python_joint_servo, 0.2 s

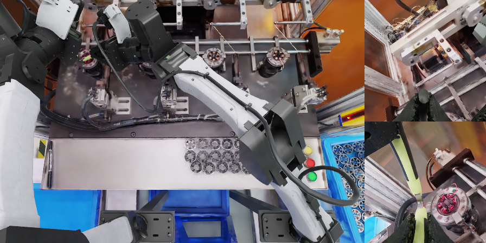R joints 42 147 127 -1 -38 24, 443 311 170, 14 95 -28, 76 -29 -58, 14. L joints 22 95 77 -17 24 46, 473 338 239, 84 -11 -52, -38 -82 -42, 9. Camera 151 86 636, 23 1 -97, 0 -100 -2
right.servo_j([0.725, 2.561, 2.213, -0.013, -0.667, 0.423])
right.gripper.move(0.014)
left.servo_j([0.384, 1.663, 1.348, -0.296, 0.427, 0.808])
left.gripper.move(0.009)

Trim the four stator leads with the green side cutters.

right.servo_j([0.724, 2.563, 2.213, -0.015, -0.665, 0.432])
right.gripper.move(0.007)
left.servo_j([0.377, 1.660, 1.347, -0.297, 0.409, 0.808])
left.gripper.move(0.000)
